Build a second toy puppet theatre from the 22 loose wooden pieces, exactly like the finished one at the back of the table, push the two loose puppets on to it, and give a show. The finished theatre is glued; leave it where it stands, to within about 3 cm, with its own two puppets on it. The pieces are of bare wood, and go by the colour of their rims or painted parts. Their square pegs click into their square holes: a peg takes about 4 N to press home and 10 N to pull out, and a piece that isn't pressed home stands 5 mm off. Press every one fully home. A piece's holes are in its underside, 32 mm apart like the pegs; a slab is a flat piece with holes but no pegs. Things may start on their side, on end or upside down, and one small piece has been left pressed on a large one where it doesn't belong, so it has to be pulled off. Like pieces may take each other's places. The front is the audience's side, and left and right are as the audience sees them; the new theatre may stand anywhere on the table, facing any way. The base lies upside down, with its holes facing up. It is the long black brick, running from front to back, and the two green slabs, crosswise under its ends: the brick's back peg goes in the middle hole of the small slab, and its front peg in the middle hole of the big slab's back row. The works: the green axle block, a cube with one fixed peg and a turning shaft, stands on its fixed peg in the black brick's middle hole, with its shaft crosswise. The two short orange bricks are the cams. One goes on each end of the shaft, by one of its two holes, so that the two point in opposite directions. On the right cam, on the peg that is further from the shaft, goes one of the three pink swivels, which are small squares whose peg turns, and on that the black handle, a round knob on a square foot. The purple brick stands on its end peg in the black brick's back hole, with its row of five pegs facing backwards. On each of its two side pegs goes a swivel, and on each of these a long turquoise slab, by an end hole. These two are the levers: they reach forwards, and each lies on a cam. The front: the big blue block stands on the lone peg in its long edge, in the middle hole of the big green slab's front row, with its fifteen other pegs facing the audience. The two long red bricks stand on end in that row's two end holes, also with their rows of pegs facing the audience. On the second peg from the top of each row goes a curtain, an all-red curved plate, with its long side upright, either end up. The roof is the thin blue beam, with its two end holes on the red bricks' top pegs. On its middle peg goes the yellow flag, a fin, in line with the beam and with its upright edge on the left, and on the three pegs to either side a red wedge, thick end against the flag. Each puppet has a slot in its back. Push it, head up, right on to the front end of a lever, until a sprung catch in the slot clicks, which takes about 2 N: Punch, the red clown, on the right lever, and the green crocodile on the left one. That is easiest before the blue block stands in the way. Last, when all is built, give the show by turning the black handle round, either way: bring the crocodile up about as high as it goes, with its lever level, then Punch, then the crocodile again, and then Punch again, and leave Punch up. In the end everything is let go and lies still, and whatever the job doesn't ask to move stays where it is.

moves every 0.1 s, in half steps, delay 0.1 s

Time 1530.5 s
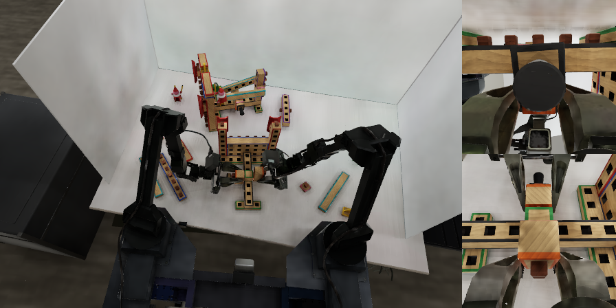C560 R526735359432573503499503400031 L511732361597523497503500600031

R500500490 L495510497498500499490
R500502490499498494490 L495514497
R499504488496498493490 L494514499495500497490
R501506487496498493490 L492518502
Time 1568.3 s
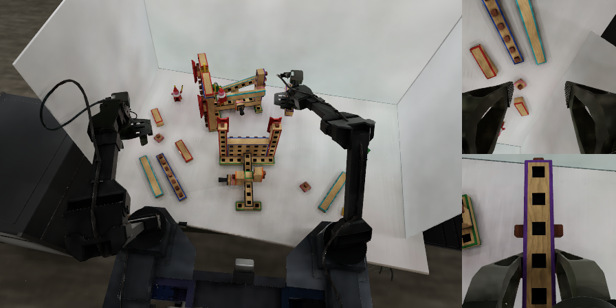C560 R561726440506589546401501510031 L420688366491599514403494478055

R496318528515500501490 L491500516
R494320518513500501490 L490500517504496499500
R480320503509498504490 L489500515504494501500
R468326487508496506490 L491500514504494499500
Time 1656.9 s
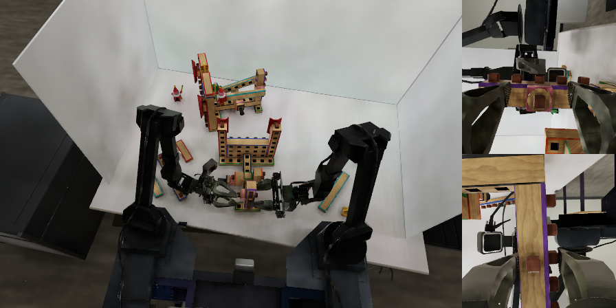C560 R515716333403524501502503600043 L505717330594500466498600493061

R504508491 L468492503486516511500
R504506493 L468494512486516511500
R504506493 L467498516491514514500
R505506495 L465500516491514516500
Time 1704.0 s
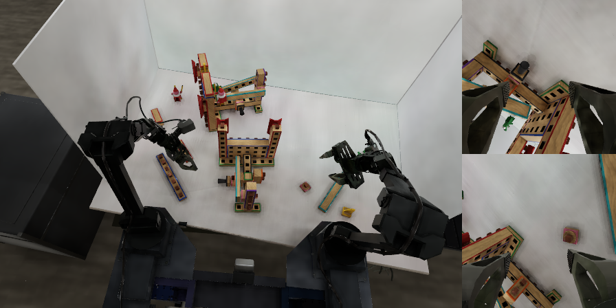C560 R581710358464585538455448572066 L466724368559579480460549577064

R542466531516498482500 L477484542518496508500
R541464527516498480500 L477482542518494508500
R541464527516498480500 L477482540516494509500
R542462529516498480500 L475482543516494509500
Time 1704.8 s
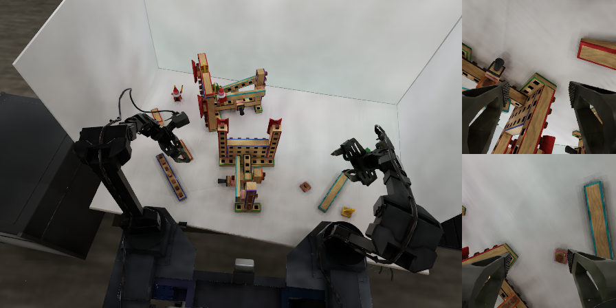C560 R591705359477587544447451569066 L459721376552585493454535582064

R530464522510494483500 L479478544514490505500
R530460524512496483500 L478476546514488505500
R532462521510496483500 L476476547514488507500
R532462521510496483500 L477478544514488507500
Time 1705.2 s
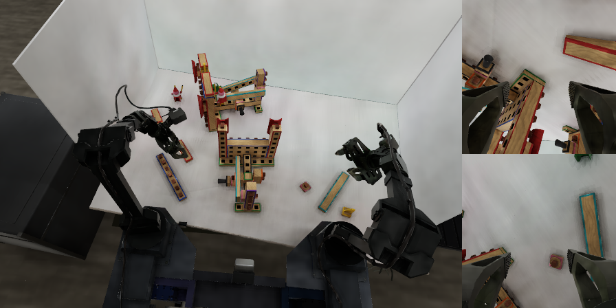C560 R594703359482587545442454567066 L456720380550587499449530581064

R532462521510494483500 L476478545514488505500
R525466521511494485500 L480478539512490506500
R521464522509492486500 L481476541511488504500
R517464519507490484500 L481476543509488504500
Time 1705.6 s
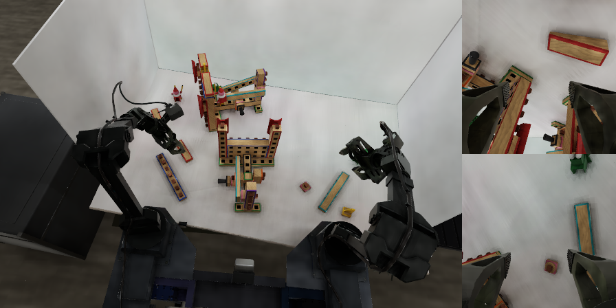C560 R597701359487588546438456565066 L453718385547588505445525580064

R519464518507490484500 L480476548509484502500
R517462519507490484500 L478476546511484502500
R514464517507488484500 L478480546509484502500
R514462517507488486500 L478480546509484502500
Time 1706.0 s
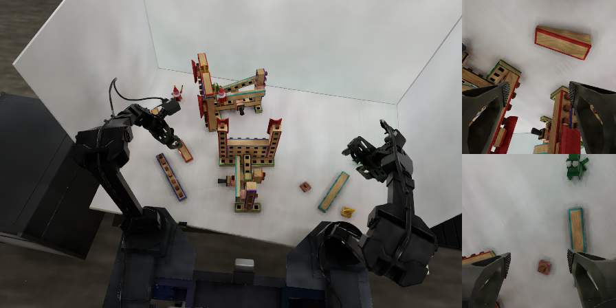C560 R599699358490589544433461563066 L450716390545589510439522576064

R513462520507488486500 L482480545509486502500
R510464518505486486500 L481482541507484503500
R506468515501486487500 L480482546506482501500
R503468514501484487500 L478482546506482501500
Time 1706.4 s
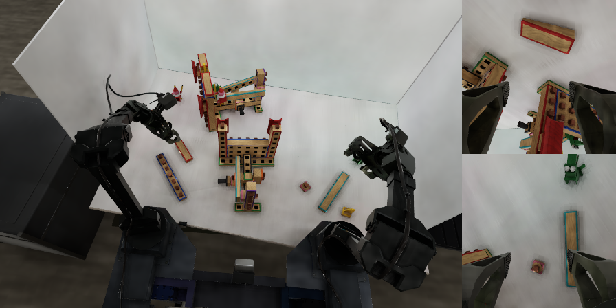C560 R600697356493590542428466561066 L447714395543589516434519572064

R503468514501484487500 L478482546506482501500
R503466514502484489500 L478482546506482501500
R501468514502484489500 L478480546506484501500
R502470516504488491500 L480484538504486501500
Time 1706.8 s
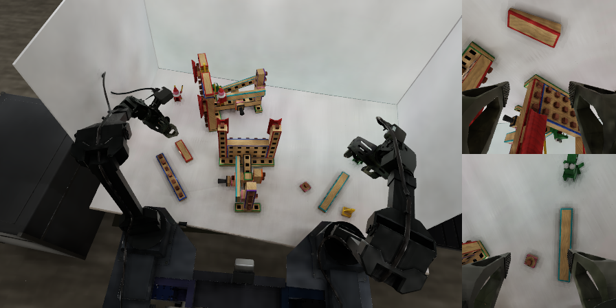C560 R599696354493593537423471557066 L444713400541589521428518566064

R504470516504486489500 L482484539504484501500
R505470511502486489500 L481484541504484501500
R505468511499486488500 L480482546506482501500
R505466511499484488500 L480480548506482501500
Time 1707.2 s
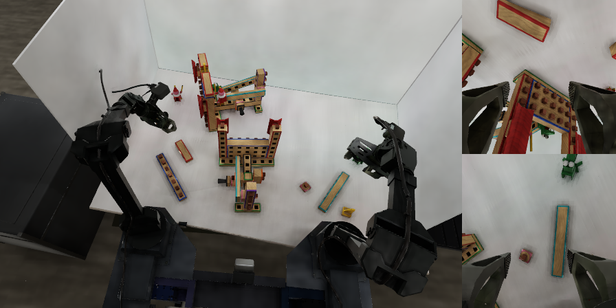C560 R599695353495594533419476554066 L442712404540589524423518561064

R503466512499484488500 L478480546506482501500
R505468511502486489500 L477482544504482501500
R505468511500486490500 L478482546504482501500
R506466509499486488500 L480486548504480501500
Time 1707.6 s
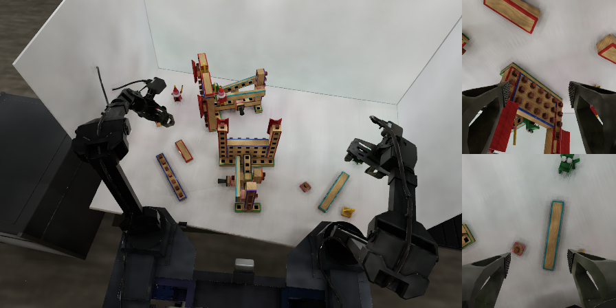C560 R599694350497596527415483550066 L439711409537589527417518553064

R508466508499484486500 L483486549505480503500
R506466507499484486500 L483484551505482503500
R508466506497486488500 L485486549505482503500
R505468511500488492500 L490482543507486503500
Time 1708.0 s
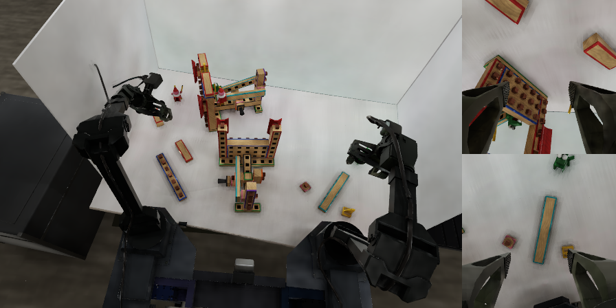C560 R600692347500598521411490546066 L436711415533589530412518544064

R507468513502490491500 L493488541505488503500
R506468515504490491500 L496490546505486503500
R505470513504490489500 L495492548503484505500
R508470515502490489500 L493490551503484505500
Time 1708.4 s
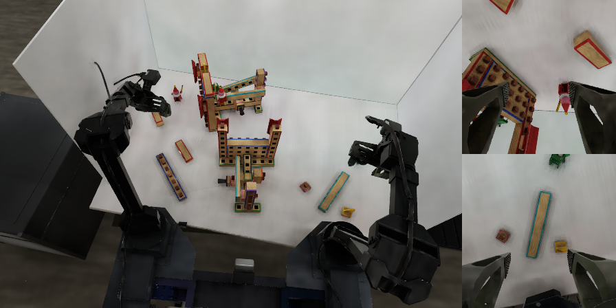C560 R601691345503599517410495543066 L434712420529590532408517536064

R508468515502490491500 L497490550505484505500
R506470517504492493500 L499488541505490505500
R503474520507494494500 L500488543507490504500
R501478522507494496500 L498490546507488504500
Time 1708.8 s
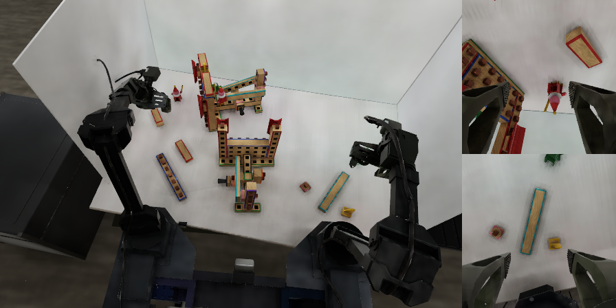C560 R602689344506599514409500541066 L432713424524591533405514528064

R501478522507494496500 L501490549507484504500
R502478524508494498500 L500490551507484504500
R502476526509494496500 L502490551508486506500
R502478526510494498500 L502486543507490504500
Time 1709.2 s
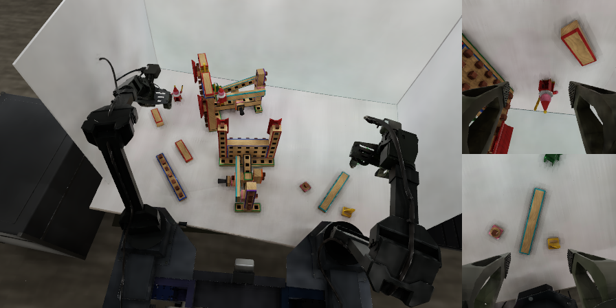C560 R602689343506599513409500541066 L432715430519592535403512519064

R501480522508494498500 L506488542507490504500
R504478524509496496500 L507488546509488504500
R504478524509496496500 L508490552510488506500
R504480524507494496500 L510490553510488506500
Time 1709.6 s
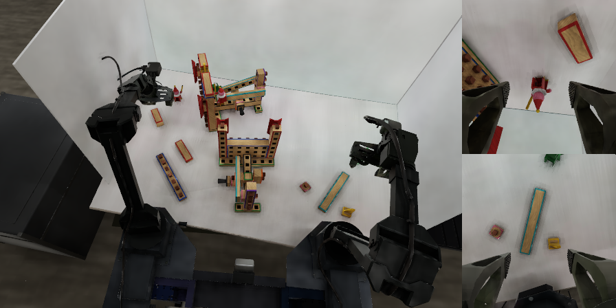C560 R602689344506599513409500541066 L431717434514592536401510512064

R502480524510494498500 L510488553512488506500
R502480524508494498500 L508482541512492506500
R504480524507496496500 L514484542511492504500
R501480522508496498500 L513484546513490503500
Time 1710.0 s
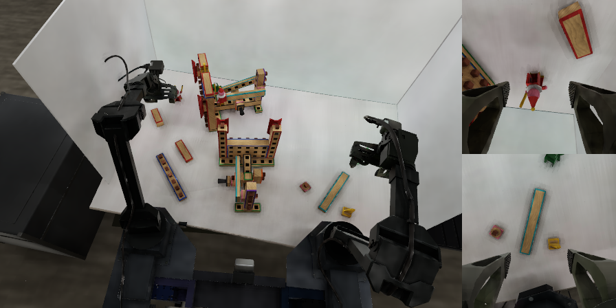C560 R602689344506599513409500541066 L432719439508592538400506506064

R502480524510494498500 L514482552513488503500
R502480524510494498500 L516482552513490503500
R504478524507494496500 L516484552513490503500
R503480522507496496500 L512480544513492503500
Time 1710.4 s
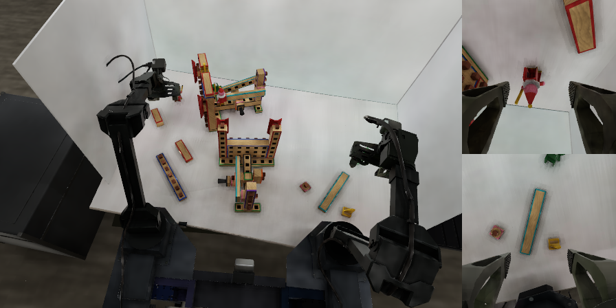C560 R601689344506599514409500541066 L433720444504592540400504499064

R504478524509496496500 L516482543513492503500
R501480522508494498500 L516484543515490501500
R501480522508494498500 L520480549517492502500
R501480522508496498500 L519480545515494501500
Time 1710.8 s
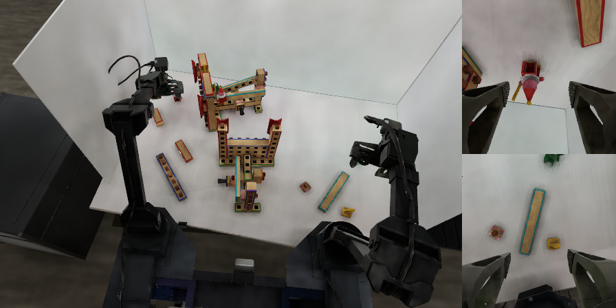C560 R602689344506599514409500541066 L434722448500590543400503494064

R502480524508496498500 L520478543515494501500
R504480524508494498500 L515478540515494501500
R502480524510494498500 L517476539515494501500
R504480524509496496500 L517476539513496501500
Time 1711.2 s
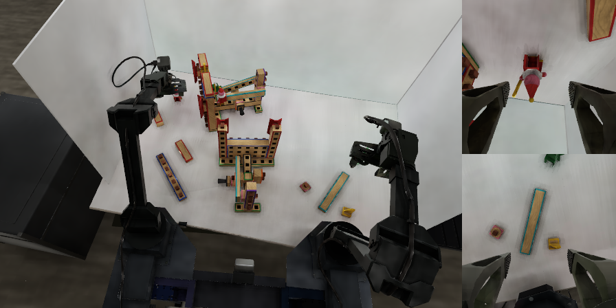C560 R601689344506599514409500541066 L436723452497589546401502490064

R502478524510496498500 L514472534512498499500
R504478524507494496500 L513478528510498500500
R501480522508496498500 L509476529512498499500
R501480522508496498500 L511480528510500500500
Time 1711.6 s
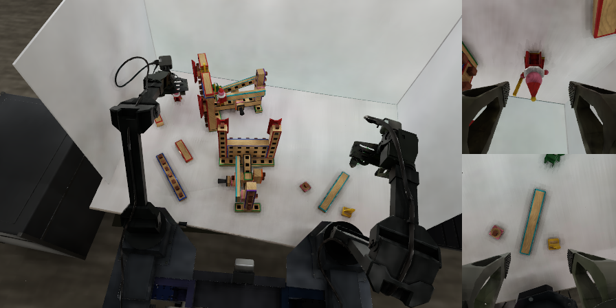C560 R602689344506599514409500541066 L437724454496588547401502488064

R502480524510494498500 L511480528510500498500
R501480522508494498500 L511480528510500498500
R504480524508496498500 L510478526510498498500
R504480524508496498500 L509476529512498499500
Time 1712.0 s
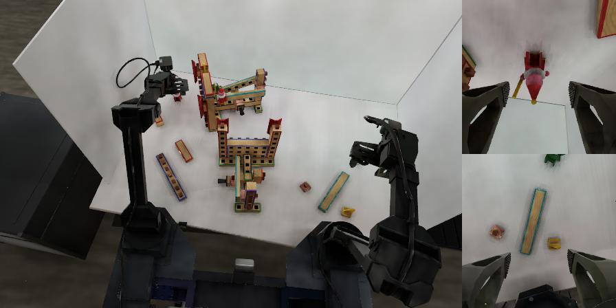C560 R601689344506599514409500541066 L437726455496588547401502488064

R503480522508496498500 L508480527510500500500
R504480524507496496500 L511480528510500500500
R504478524509496496500 L513478528510500500500
R504478524509496496500 L513480528510500500500
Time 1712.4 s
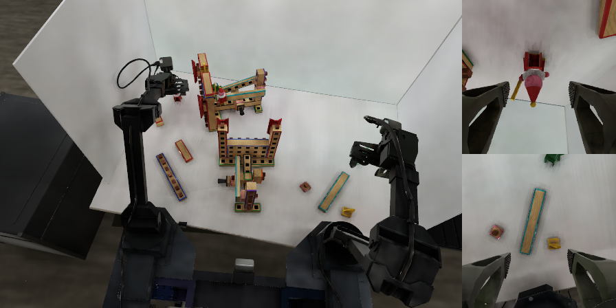C560 R602689344506599513409500541066 L437727457495588547401502487064

R502480524508494498500 L513478528510500498500
R502480524510494498500 L511476528510500498500
R502480524508496498500 L510472524510500498500
R502478524508496498500 L511468522510500500500
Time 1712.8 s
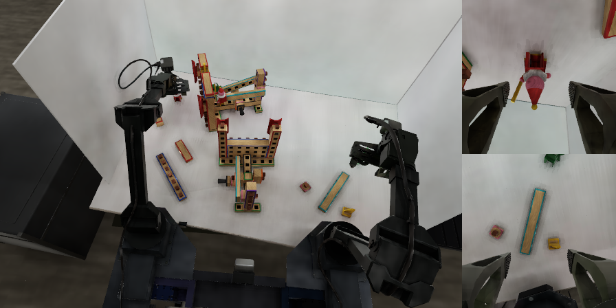C560 R601689344506599514409500541066 L437729458495588547401502487064

R501480522508494498500 L509468521510500500500
R503480522507494496500 L509466522510500500500
R503482522507496496500 L511470520510500498500
R504480524508496498500 L510470518510500498500
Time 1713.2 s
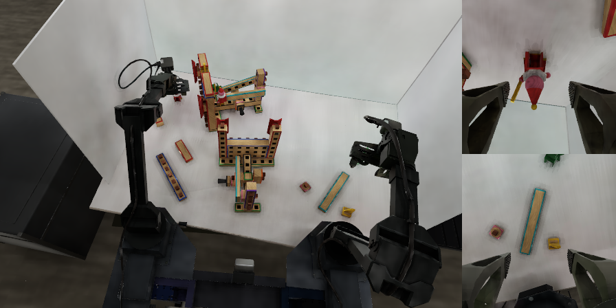C560 R602689343506599513409500541066 L437729458495588548401502487064

R501482522508494498500 L509466522510500500500
R502480524508494498500 L509470521510500498500
R502480524510494498500 L509468521510500498500
R504480524509496496500 L510470518508500498500
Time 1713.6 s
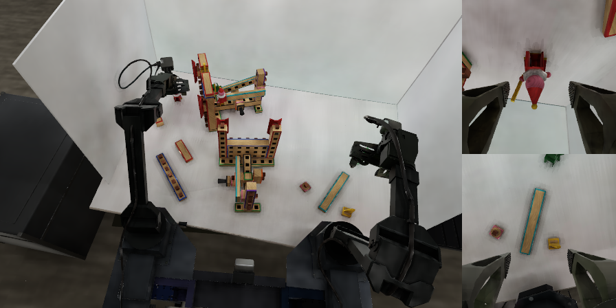C560 R601689344506599514409500541066 L437729458495588548401502487064

R504480524509496496500 L508470519508500500500
R503480522507496496500 L506474517508500500500
R501480522508494498500 L508468519510500500500
R502478524508494498500 L509466522510500500500
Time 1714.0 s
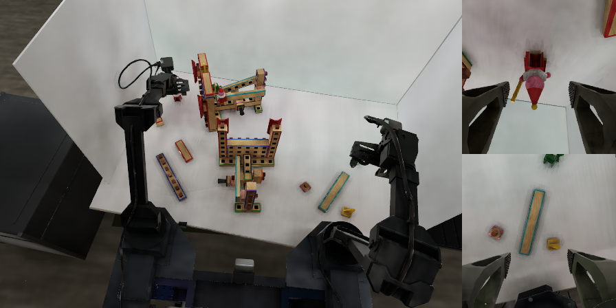C560 R602689344507599514409500541066 L437729458495588548401502487064

R499480523508494498500 L510472518508500498500
R501480522508496498500 L508470519510500498500
R501482522508496498500 L510472518508500498500
R502480524508494498500 L511470520510500500500
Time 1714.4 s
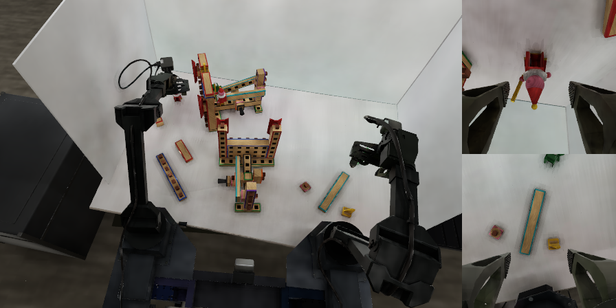C560 R602689344506599514409500541066 L437729458495588548401502487064

R504478524510494498500 L508468519510500500500
R504480524510496498500 L506470519510500500500
R503480522507496496500 L508470519508500498500
R501480522507496496500 L512472518508500498500
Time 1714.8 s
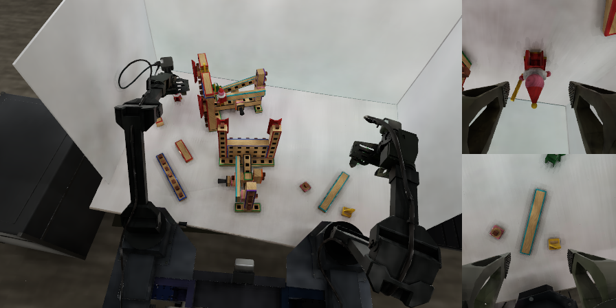C560 R601689344506599514409500540066 L437729458495587548401502487064

R503480522508496498500 L510472516508500498500
R501482522508494498500 L510472516508500500500
R501482522508494498500 L508468519510500500500
R502480524508496498500 L508470519510500500500
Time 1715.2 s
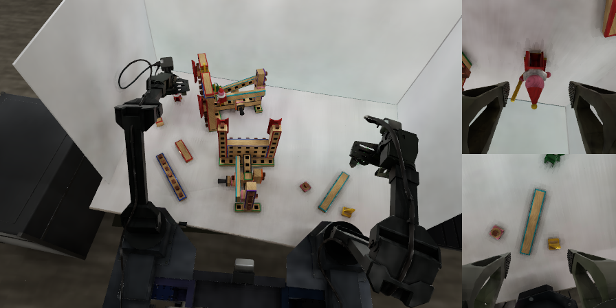C560 R601689344506599514409500541066 L437729458495588548401502487064

R504480524508496498500 L510472516508500498500
R503480522508496498500 L510472518508500498500
R503480522507496496500 L510470518508500498500
R504480524507494496500 L512470518508500498500
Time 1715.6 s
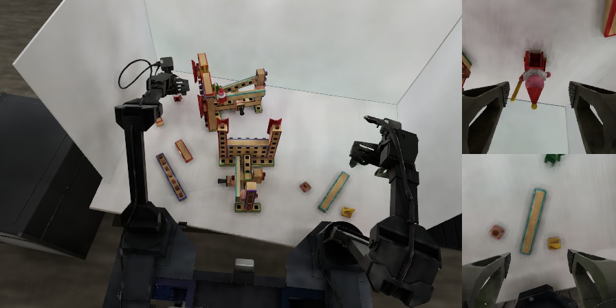C560 R601689344506599514409500541066 L437729458495588548401502487064

R501480522507494496500 L510470518510500500500
R501480522508494498500 L509468521510500500500
R501480522508494498500 L508470519510500500500
R502480524510494498500 L510472518508500498500
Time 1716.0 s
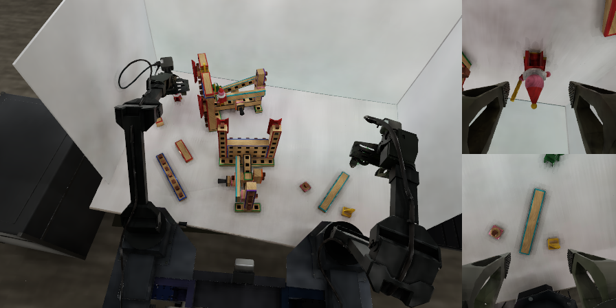C560 R602689344506599513409500541066 L437729458495588548401502487064

R504480524510496498500 L510468518510500498500
R501480522508496498500 L508472519508500498500
R503480522507496496500 L516472523510502500500
R501480522508496498500 L517476527510502500500
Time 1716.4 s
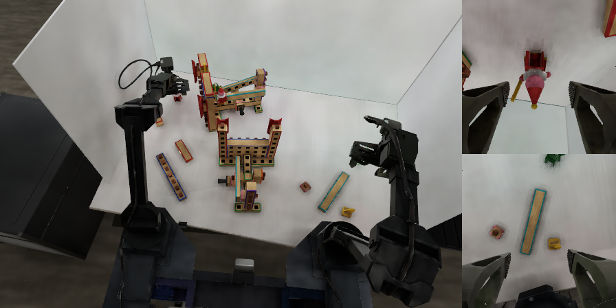C560 R601689344506599514409500541066 L437729458495588548401502486064

R504480524507494496500 L519478530510502500500
R504478524509496496500 L520476534510502500500
R504480524508496498500 L516484533510502500500
R504478524510494498500 L510486533510500498500
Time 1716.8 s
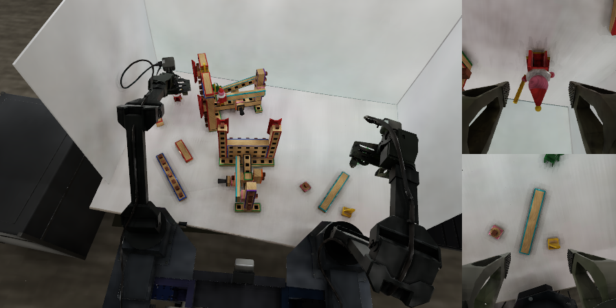C560 R602689344506599513409500541066 L438730460495587548401502487064

R502478524510494498500 L505486532510500498500
R504478524509496496500 L507482529510500498500
R504480524509496496500 L507480529510500500500
R504480524510496498500 L505482530510500500500
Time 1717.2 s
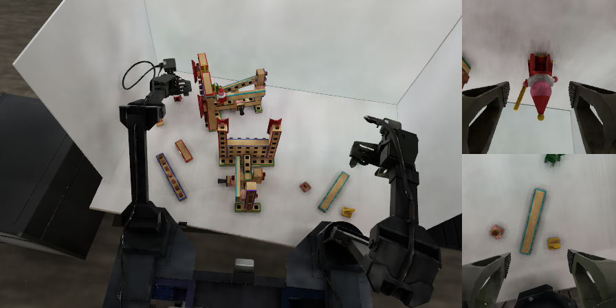C560 R602689344506599514409500541066 L439733461496588548401502487064

R504480524508496498500 L507480529510500500500
R501480522508496498500 L505478530510500500500
R503480522507496496500 L505478530510500498500
R504480524507496496500 L504478528510500498500
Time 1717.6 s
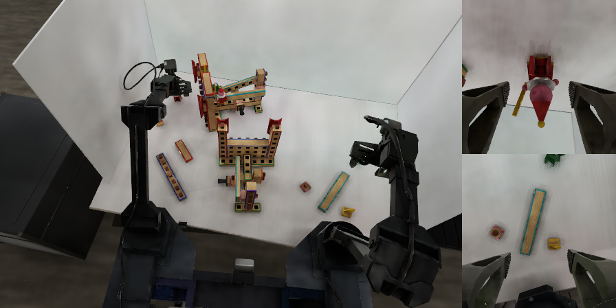C560 R602689344506599514409500541066 L439736463496587548401502488064

R504478524508494498500 L501476529510500500500
R499480523508494498500 L497474530510500500500
R502480524508494498500 L500478527510500500500
R504480524508496498500 L501476529510500500500
